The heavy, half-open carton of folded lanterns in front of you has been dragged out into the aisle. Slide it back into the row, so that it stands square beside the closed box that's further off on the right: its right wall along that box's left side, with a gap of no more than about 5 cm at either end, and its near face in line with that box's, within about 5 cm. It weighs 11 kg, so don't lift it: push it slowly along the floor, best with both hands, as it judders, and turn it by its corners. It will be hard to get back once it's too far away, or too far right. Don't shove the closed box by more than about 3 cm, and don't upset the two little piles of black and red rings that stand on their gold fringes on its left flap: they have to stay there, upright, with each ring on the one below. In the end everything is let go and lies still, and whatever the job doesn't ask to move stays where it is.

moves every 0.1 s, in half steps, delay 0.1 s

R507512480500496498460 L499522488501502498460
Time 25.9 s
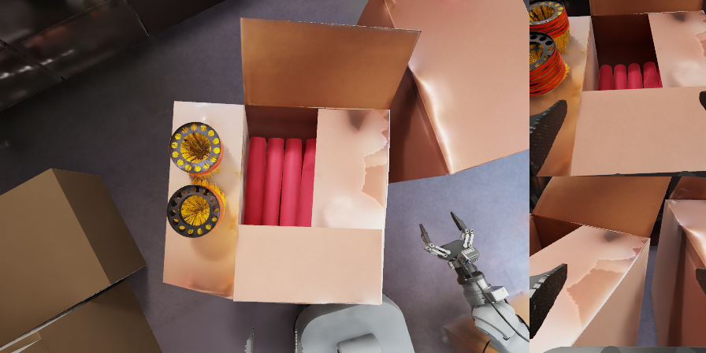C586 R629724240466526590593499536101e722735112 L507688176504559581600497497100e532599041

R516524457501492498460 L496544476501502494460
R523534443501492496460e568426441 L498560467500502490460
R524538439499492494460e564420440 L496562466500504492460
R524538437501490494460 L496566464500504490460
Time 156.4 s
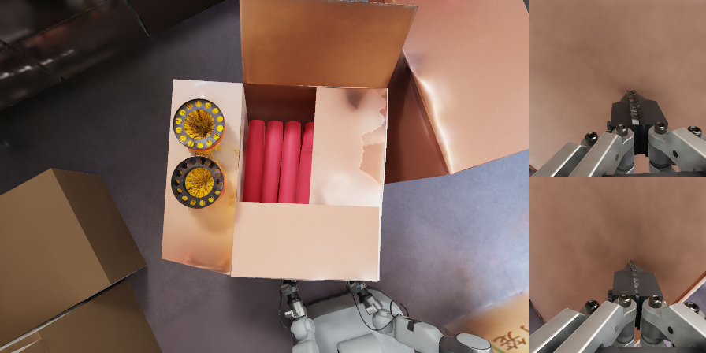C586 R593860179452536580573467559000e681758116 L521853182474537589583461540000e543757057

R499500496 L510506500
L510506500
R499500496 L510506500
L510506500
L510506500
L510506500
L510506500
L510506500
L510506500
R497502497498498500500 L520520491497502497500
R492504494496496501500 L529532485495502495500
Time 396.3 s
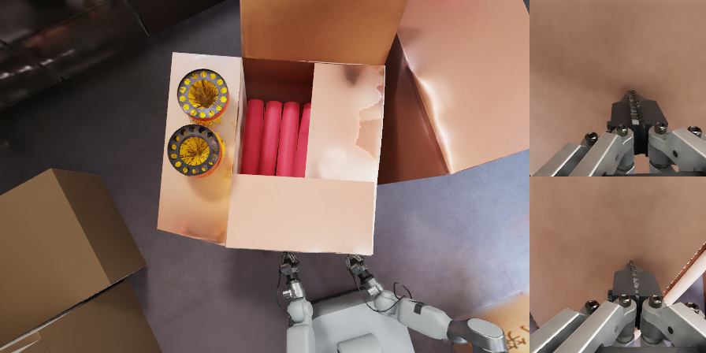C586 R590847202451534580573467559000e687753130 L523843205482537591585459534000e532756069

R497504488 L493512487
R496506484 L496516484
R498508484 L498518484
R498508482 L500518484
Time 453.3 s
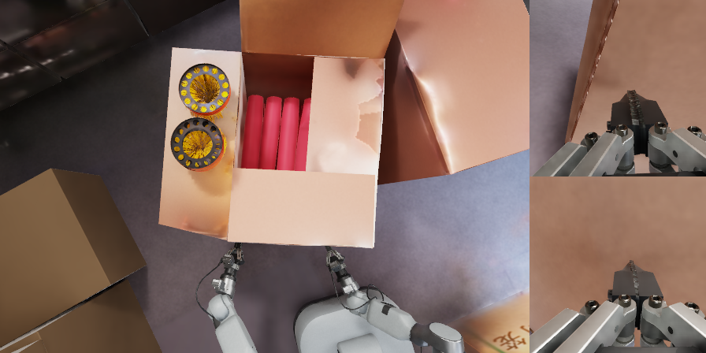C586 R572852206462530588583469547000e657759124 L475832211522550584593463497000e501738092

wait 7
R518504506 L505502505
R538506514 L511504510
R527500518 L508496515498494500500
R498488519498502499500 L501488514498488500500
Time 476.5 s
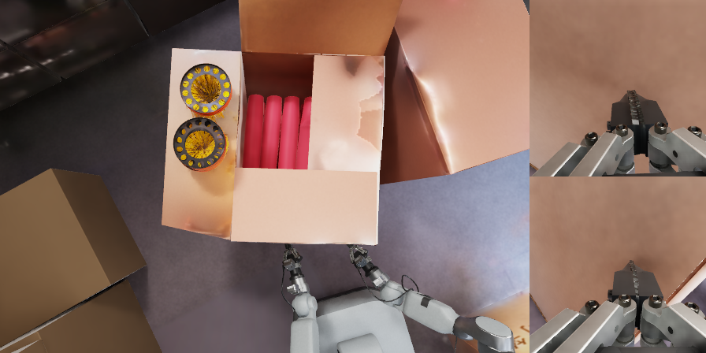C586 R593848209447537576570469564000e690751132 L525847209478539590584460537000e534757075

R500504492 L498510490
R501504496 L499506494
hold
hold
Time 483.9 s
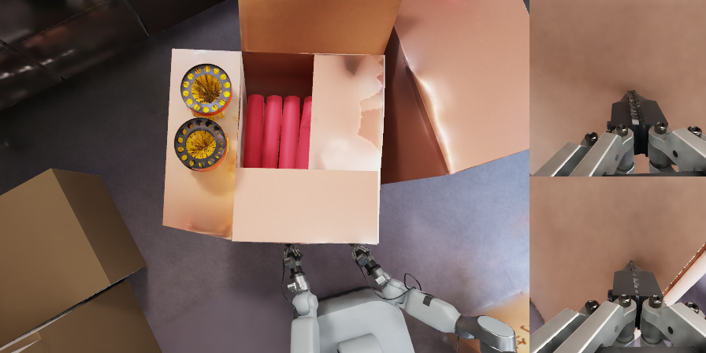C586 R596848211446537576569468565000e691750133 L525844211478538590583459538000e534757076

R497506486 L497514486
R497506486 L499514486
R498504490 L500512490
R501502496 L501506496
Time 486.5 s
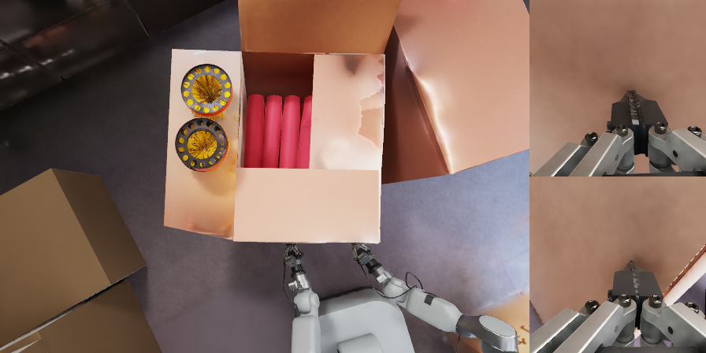C586 R597847213446537576569468565000e693750134 L526844213476539589582459539000e535758077

R579470600511518495500 L561442555514510499500
R580468604511520495500 L562442555514510497500
R583468606511520495500 L565442556516510496500
R585468607511520495500 L567442558516510496500
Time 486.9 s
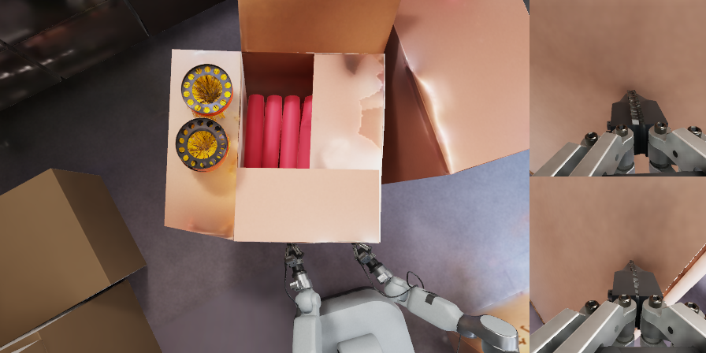C586 R598847213446537575568468565000e693749134 L527844213475539589582460540000e535758077

R585468607511518495500 L567442556514510497500
R500500500500500500500 L500500500500500500500
R500500500
R501498506 L497494503
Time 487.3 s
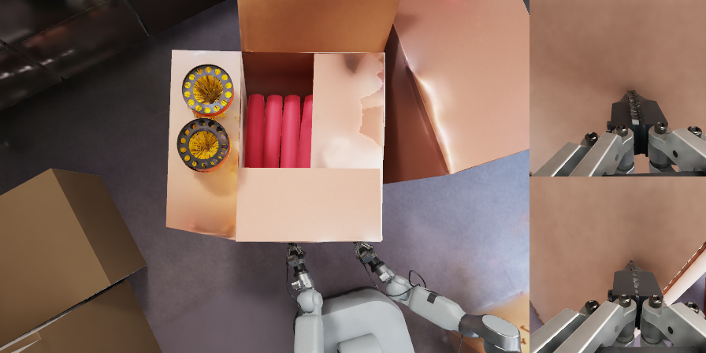C586 R599847214445537575568467566000e694749135 L528844214475539589582459540000e536758077

R501498506 L497494503
R501498506 L497496503
R499496504 L497496503
R499498504 L497496503
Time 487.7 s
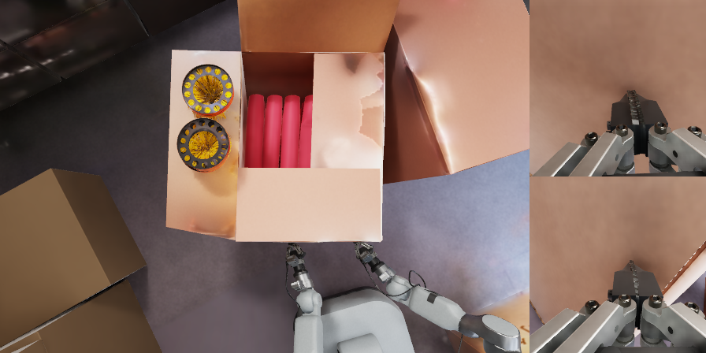C586 R599847214446538575568467566000e694749134 L528844214476538589582459540000e536758077

R500500498 L497502497
R498502492 L496506491
R498506490 L495510487
R497508488 L496516484
R497506488 L496516484
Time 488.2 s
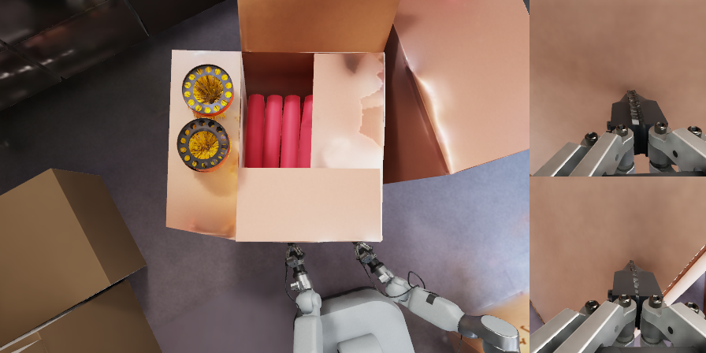C586 R599847213446537575568467565000e693749134 L528844213476537590582459539000e536758077

R497506488 L499514486
R497506488 L501514487
R498504492 L502510489
R501502496 L501508494
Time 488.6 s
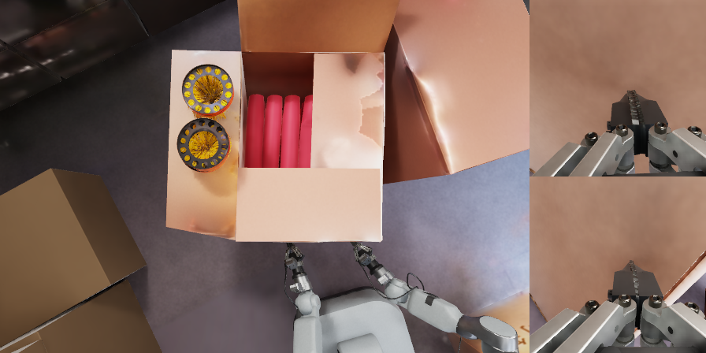C586 R599849211446537575568467565000e693750133 L527846210476538589582459539000e536758076

L501504496
L501502498
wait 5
R494494508 L481496509
R488488517 L461492518
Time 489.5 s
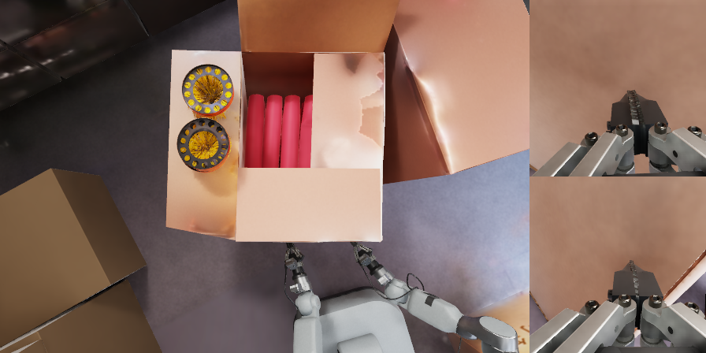C586 R598849210446537575568467565000e693750133 L527847210476538589582458539000e536758076

R495488522500502502500 L470484522499500504500
R506490523 L492484518499502504500
R511494520 L517484519
R513494521 L512482518
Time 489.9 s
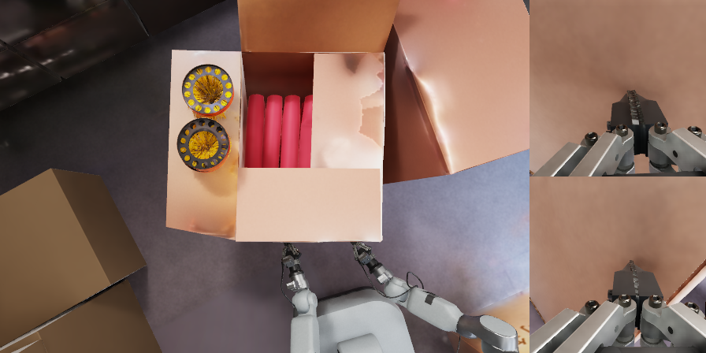C586 R598847213446537575569468565000e693749134 L524845213476538589583460539000e535758077

R526488539502508500500 L518476523504504501500
R538484555506512499500 L525468529508506500500
R552478572508514498500 L536458539512508497500
R567470591511518495500 L547446549514510497500
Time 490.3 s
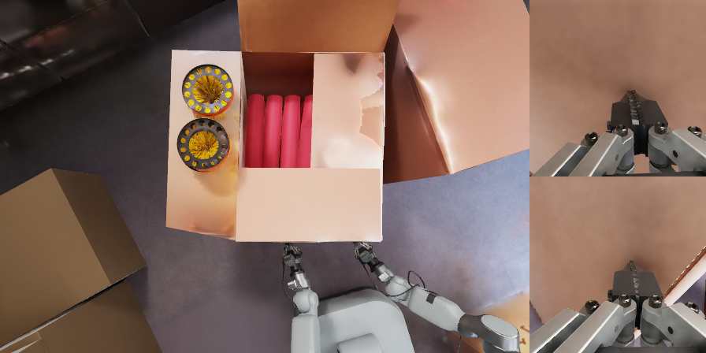C586 R599847214446537575569468565000e693749134 L524844214476539589583460540000e534757078

R570470594511520495500 L549442552514510499500
R573468598511520495500 L550440554514510499500
R575468599512520497500 L554440555514510497500
R577468601512518497500 L556440554516510496500
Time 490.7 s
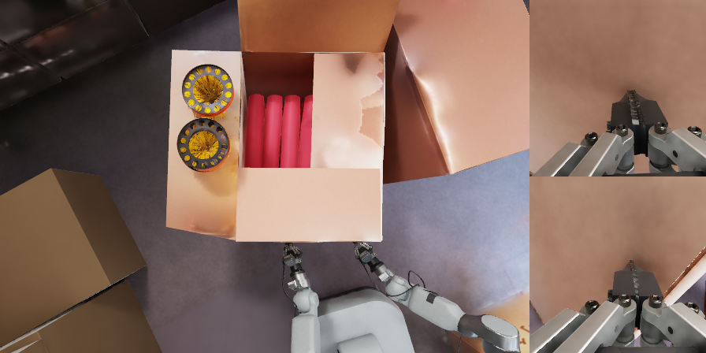C586 R599847214446537575569468565000e694749135 L524844214475539589582460540000e535758078

R580468604511518495500 L559440556516510498500
R578468603511518495500 L554442555516508498500
R573468600510518498500 L550442554514508499500
R500500500500500500500 L500500500500500500500
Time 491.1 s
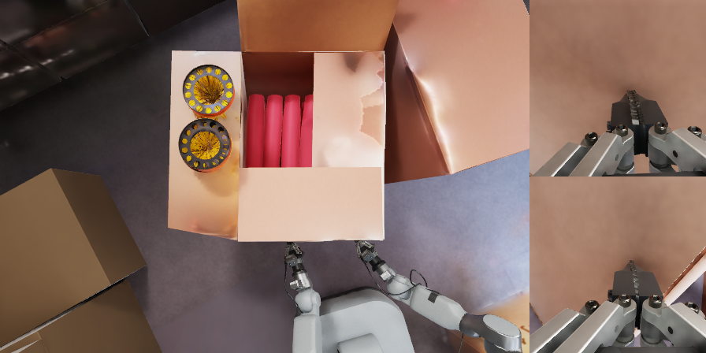C586 R601847215445537575568467566000e694748135 L527844214476539589582460540000e535758078

L500500500500500500500
R499498504 L497494503
R499498504 L495494503
R501498504 L495496503
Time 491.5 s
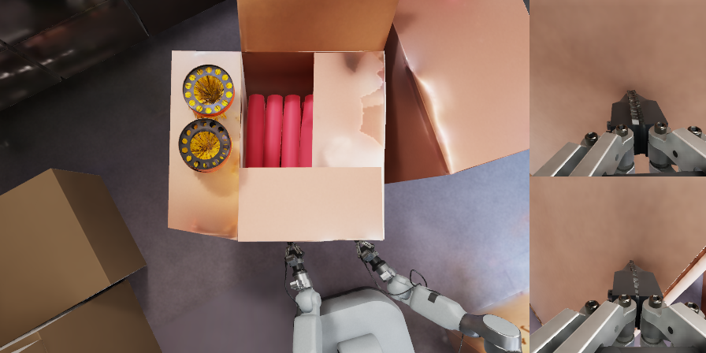C586 R601847215446537576568467565000e694748135 L527843214476538589582459540000e535758078

R501498504 L497496503
R499498504 L497496503
R500502498 L495502495
R498504492 L494508491
R497506488 L493512487
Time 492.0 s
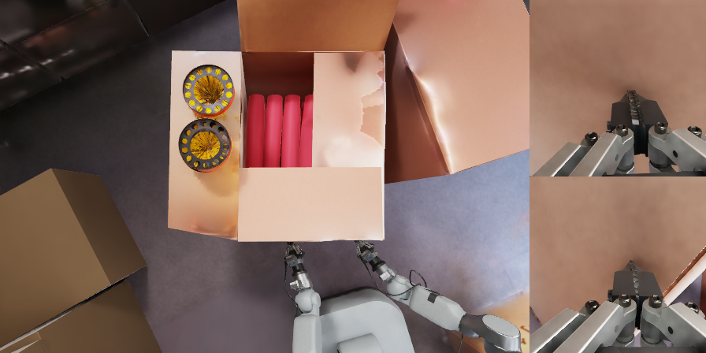C586 R601847215447537576569466564000e694749134 L527843214477537590583459539000e535758077

R497508488 L494514485
R497508488 L497514486
R497506488 L497514486
R497506486 L499514486
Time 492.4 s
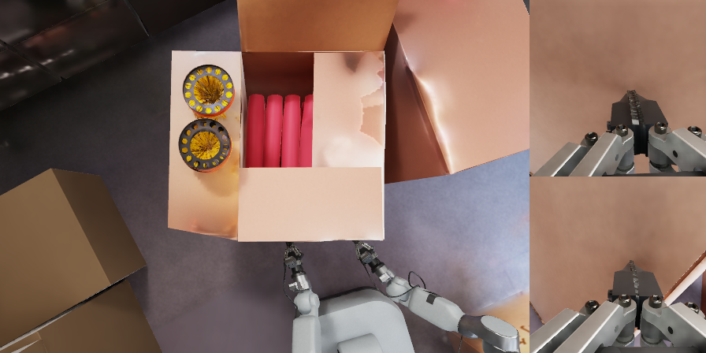C586 R600848213447537576569466564000e693749134 L526845212476538590583459539000e535758077

R498506490 L500510490
R499504494 L499506494
L500504498
hold
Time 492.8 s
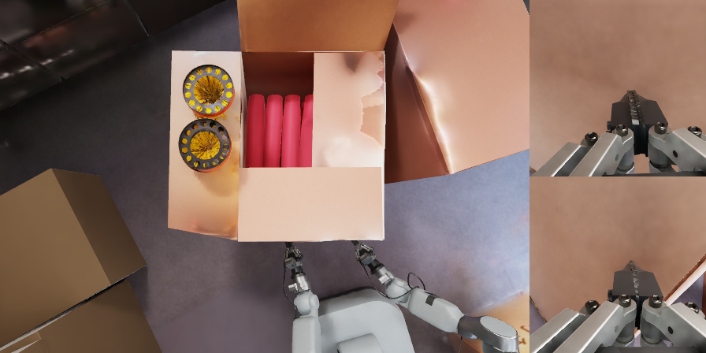C586 R600849212447537576569467565000e693750133 L526846211476538590583459539000e536758077

hold
hold
hold
R498496507 L518496508
R493490514 L537492516
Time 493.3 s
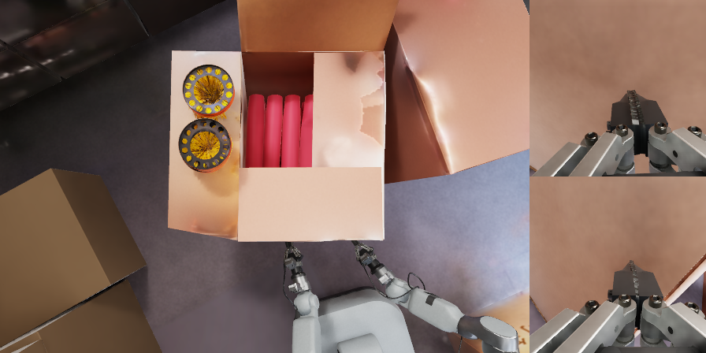C586 R600849212447537576568467565000e693749133 L526847210476538589582460540000e536758077

R499488521499498502500 L538484522
R506488523497496505500 L524480521500500502500
R514492525 L512482518
R514492523 L517482519
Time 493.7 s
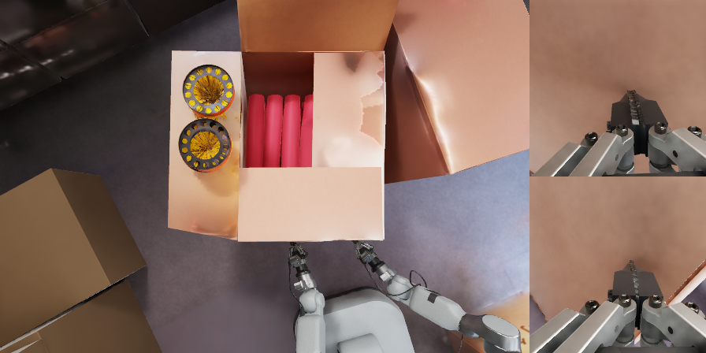C586 R600847214444537574568469567000e694748135 L531844214475538589583460540000e538758078

R522486540504506499500 L520478522504504499500
R535478560508512498500 L525470529508506498500
R547470577510516498500 L532458538512508497500
R560462597512518497500 L540446548514508497500
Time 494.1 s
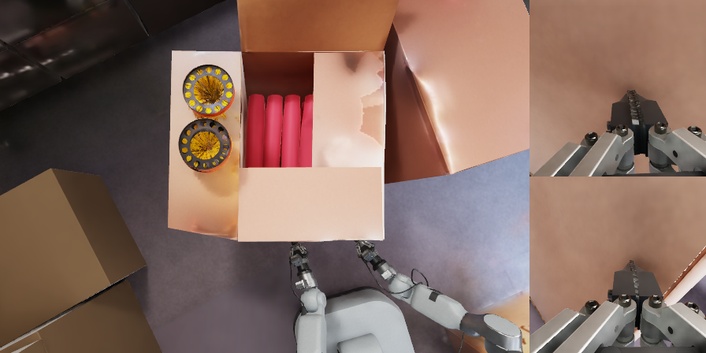C586 R601847215444538574567469567000e695748135 L531844214475538589582460541000e538758078

R563460602512520497500 L543444549514508497500
R566458606512520499500 L543440551514508499500e494498520
R571458607512520499500 L546442553514508499500e497498521
R574458610512518499500 L550442554514510499500
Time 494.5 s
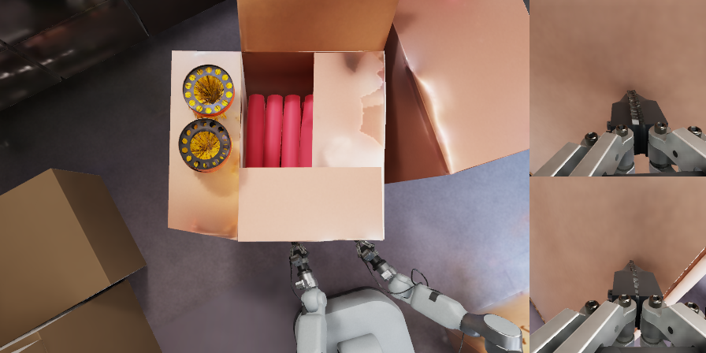C586 R601847215444538574567469567000e695748135 L532844214474538589582460541000e538758079

R574458612512518499500 L552442553514508499500
R574458610512518499500 L550442554514508499500
R572458610512518499500e509492510 L548442554514508499500
R571458608512518499500e509492510 L546442555514508499500
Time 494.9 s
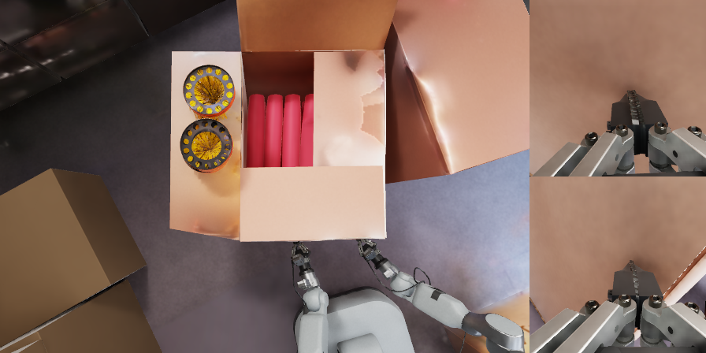C586 R603847217443538573566468568000e696747135 L534844215474538589582460541000e538758079

R572458610512520499500 L548442554514506499500
R500500500500500500500 L500500500500500500500
R500500500
R509492519 L494494501
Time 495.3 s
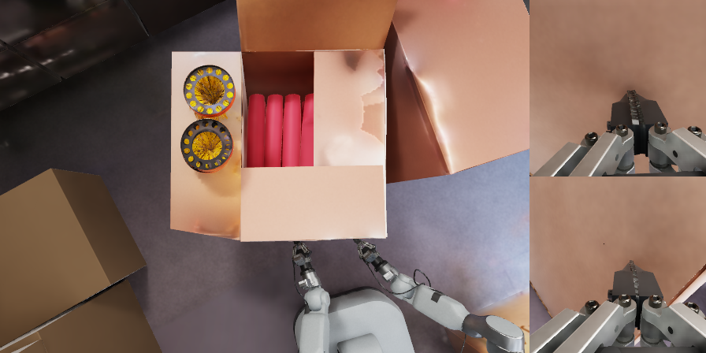C586 R603847215443538573566468568000e696748134 L534844215474538589581460542000e539759079

R501498504 L494494501
L497494503
L499496502
L497496503
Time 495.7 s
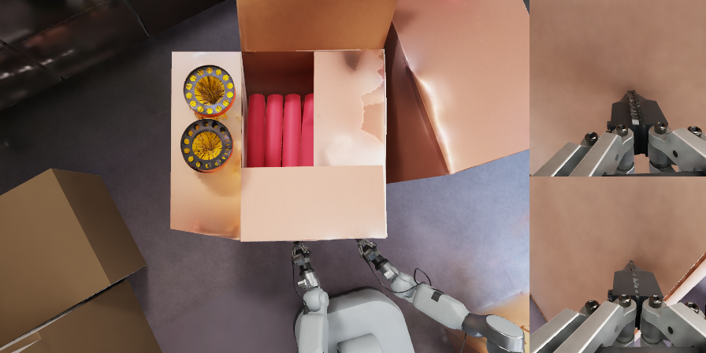C586 R603847215443538573566468568000e696748134 L534843215474538589582459541000e538758079

R501502496 L497502497
R500504490 L496508491
R499508486 L495512487
R497508486 L498516484
R497506486 L501514485
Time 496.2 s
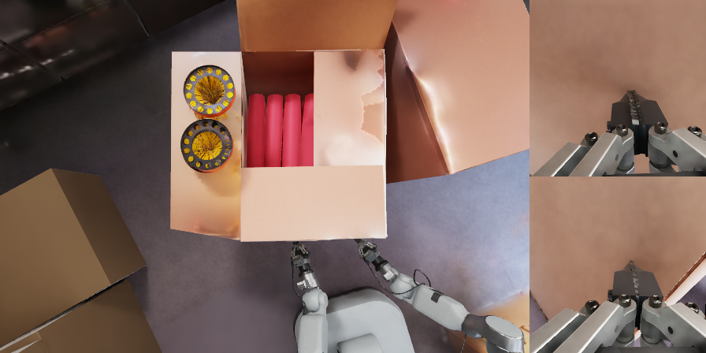C586 R603848214443537573566468568000e696748134 L533844213474537589582459541000e538759079

R497506488 L501514487
R497506486 L499514486
R498504490 L499510488
R499504494 L501506494
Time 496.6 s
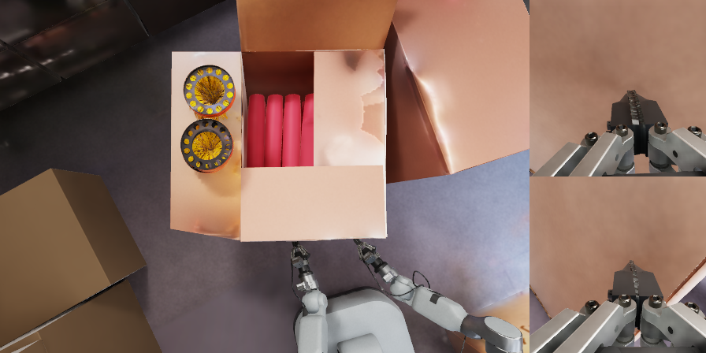C586 R602849212443538573566468568000e695749133 L533846211474538589582459541000e539759078

L500504498
hold
hold
hold
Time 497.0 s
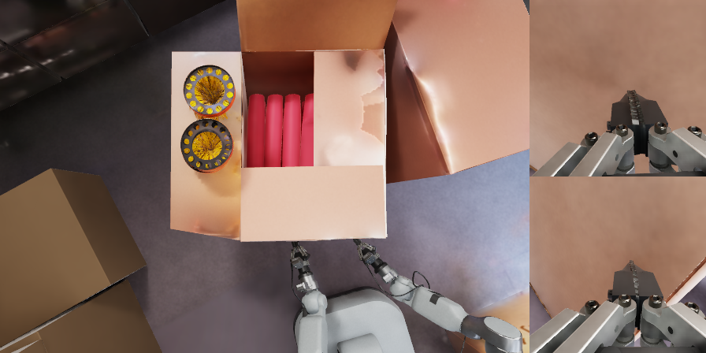C586 R602849211443538573566468568000e695749133 L533847211474538589582459541000e539759078

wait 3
R497492515 L500496508
R497484530 L500490516
R502480534 L505486519498498500500
R509486529500504500500 L510484518
R511492522 L519482518
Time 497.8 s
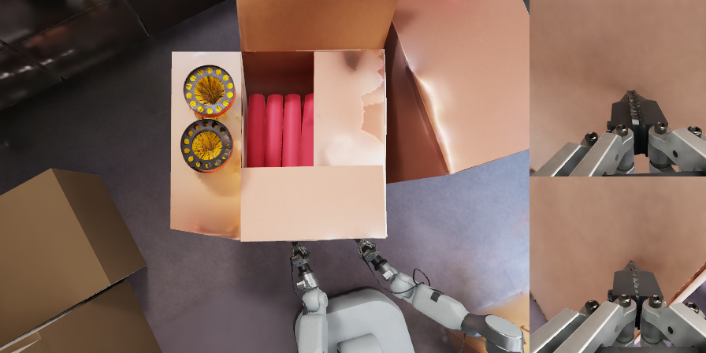C586 R602848216444538573566468568000e696748135 L533845214473538588581460542000e539759079

R509490520 L516482517
R524484541504506501500 L519478520504504501500
R534478558508510500500 L525468527508506500500
R547470577510514498500 L534458537512508499500
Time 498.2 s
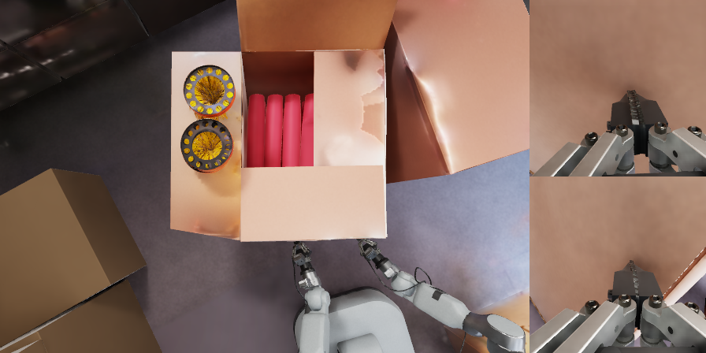C586 R603847217443538573566469568000e696747135 L534844215472539588581460543000e539759080

R560460597512518497500 L540446546514508499500
R563458600514520497500 L543444549514508497500
R566456606514520499500e506494509 L545440551514508497500
R569456607512520499500 L547440550514508497500
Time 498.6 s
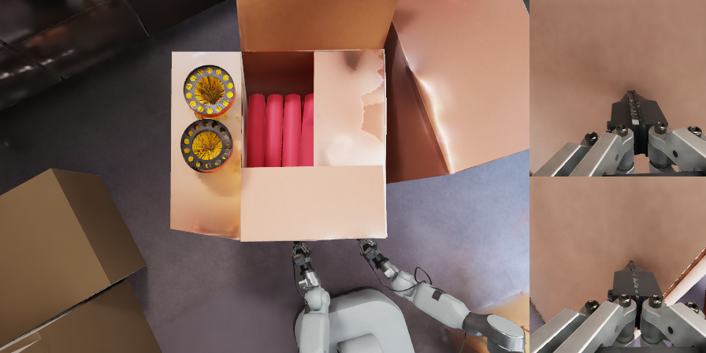C586 R603847217443538573566468568000e696747135 L534844215473539588581460543000e539759080

R569456607513520501500 L547442552514508499500
R566456606513518501500 L543442551516506498500
R500500500500500500500 L500500500500500500500
R500500500500500500500
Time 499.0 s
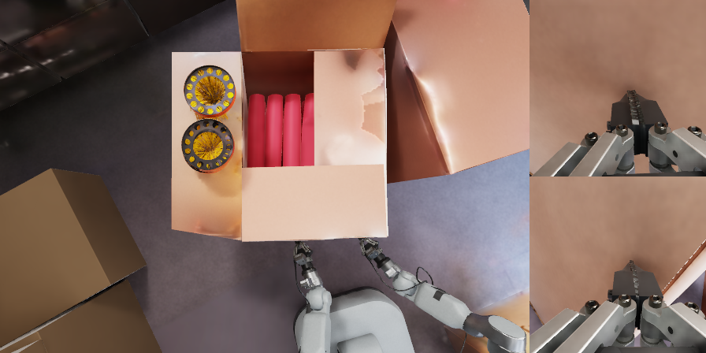C586 R604847216443538573566468568000e697748134 L535844215472539588581460543000e540759080

R506492517 L494494501
R507496513 L494494501
R506498507 L497494503
R504498507 L497496503
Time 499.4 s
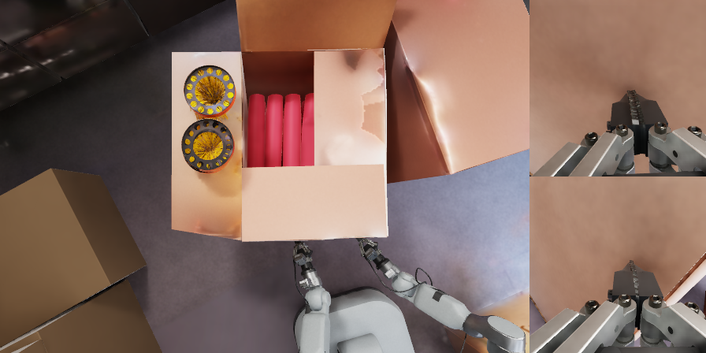C586 R604847216443537573566468568000e697748134 L535843215473539588581460542000e539759080

R503498505 L497496503
R503498503 L497496503
L497496503
L497496503
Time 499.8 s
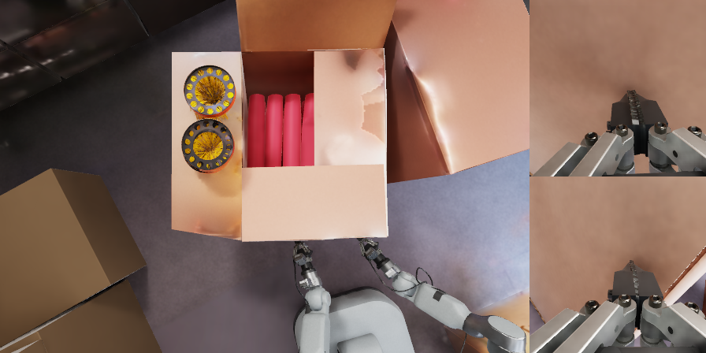C586 R604847217443537573566468568000e697748134 L535843215473539588581460542000e539759080

L497496503
L497496503
R496502493 L497502495
R497506488 L495508489
R496508482 L497512486
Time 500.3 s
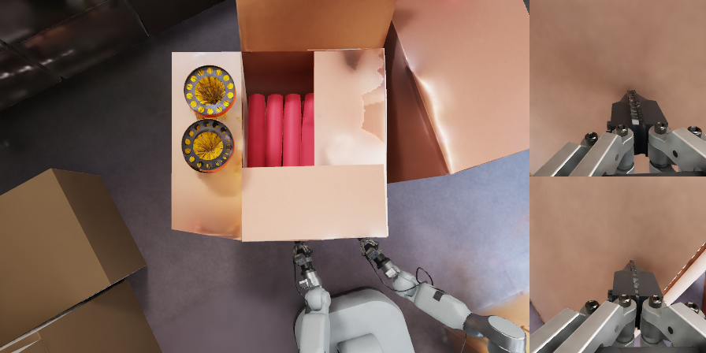C586 R605847217443537574567468567000e697748134 L535843215473538589581459542000e539759079

R496510482 L498518482
R496510482 L502520481
R496510484 L503522479
R498510482 L504520481
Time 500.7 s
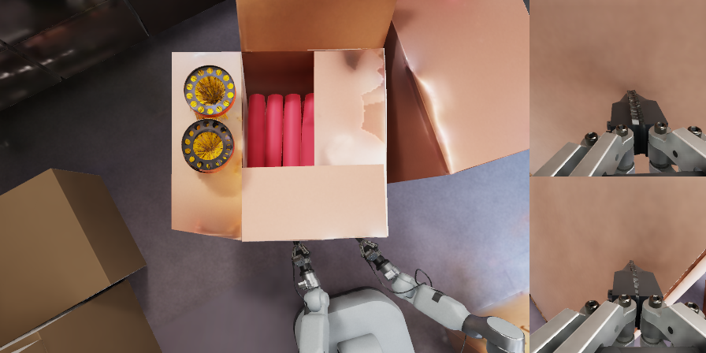C586 R604848215443537574567468567000e696748133 L534844214473537589581459542000e539759079

R499508486 L504518483
R498506490 L505514488
R498504492 L506512490
R499504494 L506510492
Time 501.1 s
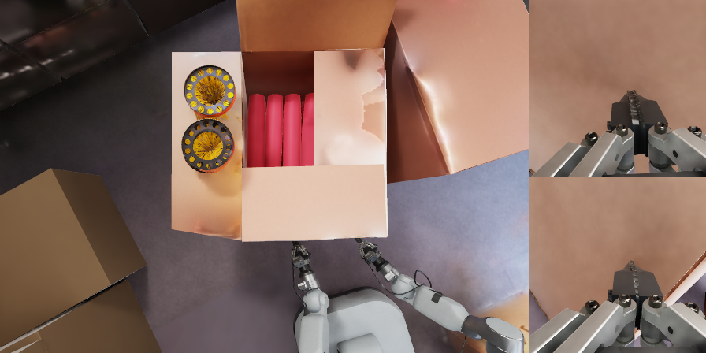C586 R604848214443537574567468567000e696749132 L533845212473537589581460542000e539759079

R499504494 L506510492
L506510492
L506508492
L505504497
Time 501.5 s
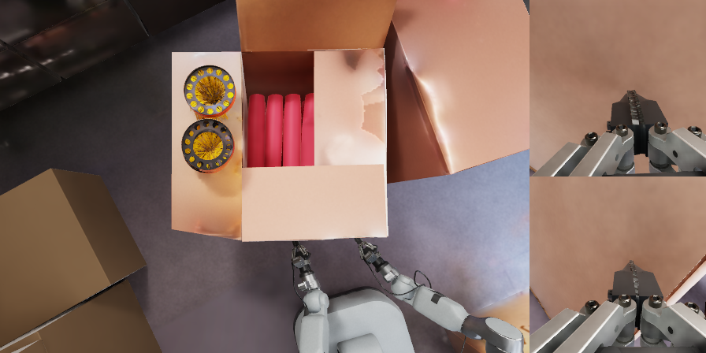C586 R604849213443537573566468568000e696749132 L534846212473538588581460542000e540759079

L504502499
hold
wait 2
R495492514 L500498508
R492486527 L498494517
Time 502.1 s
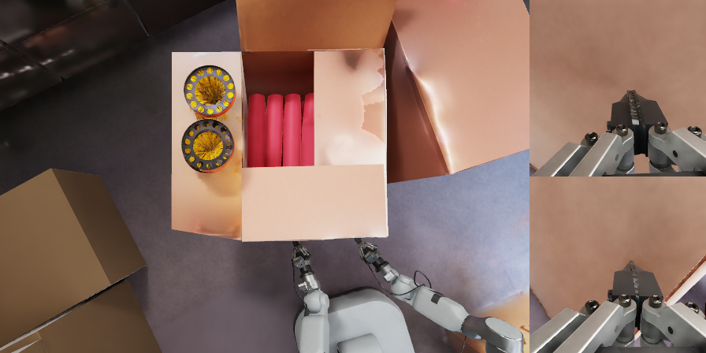C586 R604849213443538573566468568000e696749133 L534847212473539588581460542000e540759079

R497484532 L503486520
R506486527500502502500 L507482519502500501500
R513492521 L513480520
R511492522 L511480520
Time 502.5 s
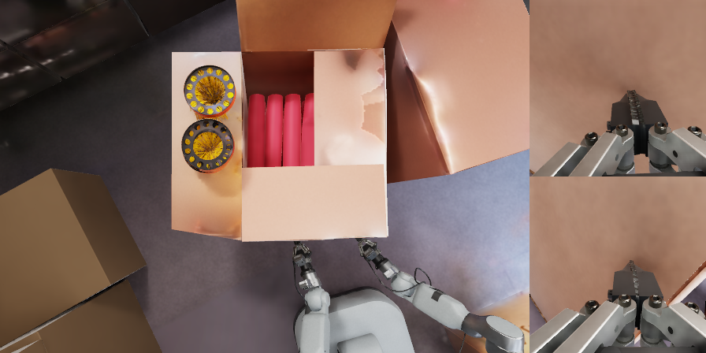C586 R603847216443538573566469568000e696748134 L535845214473538588581460542000e540759080

R522482542504506499500 L514474523504502499500
R537476559508512498500 L519468528508504498500
R549468577510516498500 L527456537512506499500
R562460596512518499500 L534444547514508499500
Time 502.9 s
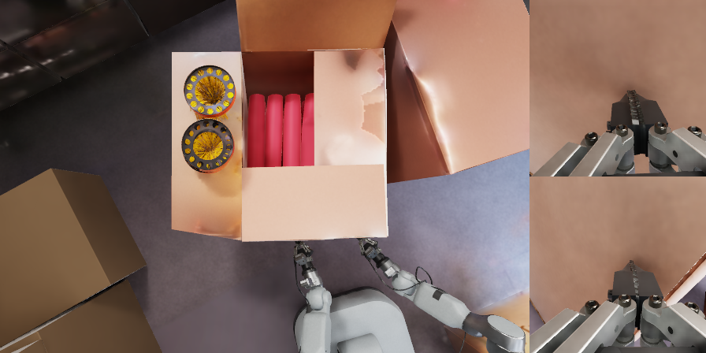C586 R604847218443538573566468568000e696748134 L535844215472539588581460543000e540759080

R565458602512520499500 L536442549514508499500
R568456605514520499500 L537440551516508498500
R571456607514520499500 L541440552516508498500
R574456610512520499500 L544440553514508499500
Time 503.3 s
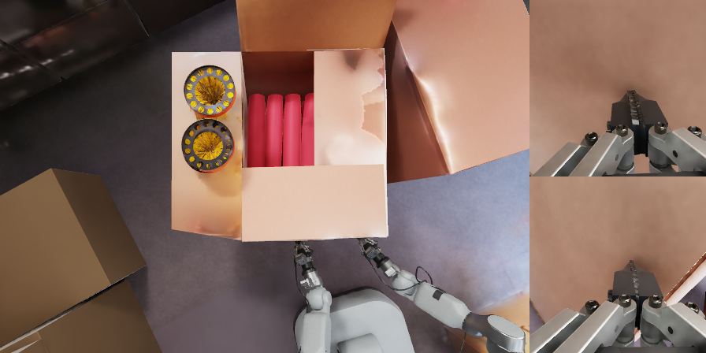C586 R604847218443537573566468568000e696748134 L536844216473538588581460542000e540759080

R573454608512518499500 L542442554514506499500
R500500500500500500500 L500500500500500500500
R500500500
R501496506 L494494501
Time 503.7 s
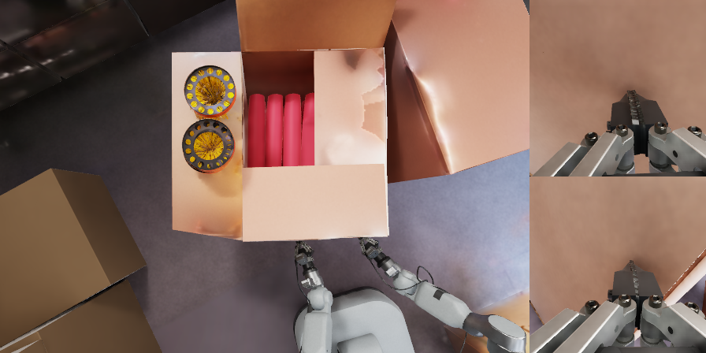C586 R604847218443537573566468568000e697747134 L536844216472538588581460543000e540759081

R502494508 L494494501
R499496504 L497494503
R499496506 L497496503
R499496506 L497496503
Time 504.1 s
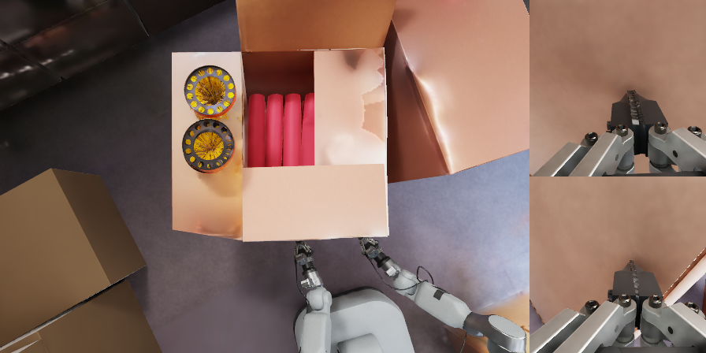C586 R605847218443538573566468568000e697747134 L536844216473538589581460542000e540759080

R498500499 L495502495
R498502492 L496508491
R498504490 L495512487
R499508488 L494514485
R499508488 L497512486
